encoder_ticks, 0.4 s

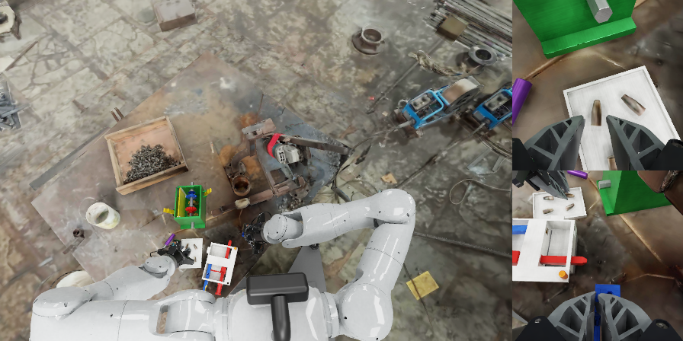R joints -3 -54 -24 -129 91 35 -23, 262 66 136, 13 52 -84, 97 -24 0, 5. L joints 108 13 -42 -122 -78 -4 15, 243 336 17, 46 -17 -87, -34 -94 0, 20. Camera 51 39 1213, 41 -2 -91, -5 -100 -1
2019,1435,1775,584,3086,2443,1788,5,3273,2196,1568,658,1159,2000,2222,20

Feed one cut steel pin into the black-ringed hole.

2019,1435,1775,584,3086,2443,1788,0,3275,2198,1568,660,1163,1999,2218,0
